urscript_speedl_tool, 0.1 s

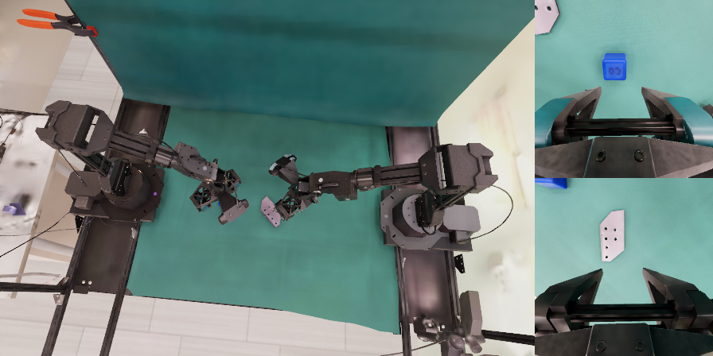R 87 928 279, -23 97 2, 74 17 65, 60. L -138 937 307, -2 100 0, -79 -2 -61, 60. Camera 1026, 2 93 37, 100 -2 0

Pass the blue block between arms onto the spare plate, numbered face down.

speedl(in_tool([-0.002, 0.003, 0.005, 0.00, 0.00, 0.00]), a=5) # right
rq_move(0) # right
speedl(in_tool([0.026, -0.020, 0.002, 0.01, -0.04, 0.05]), a=5) # left
rq_move(1) # left
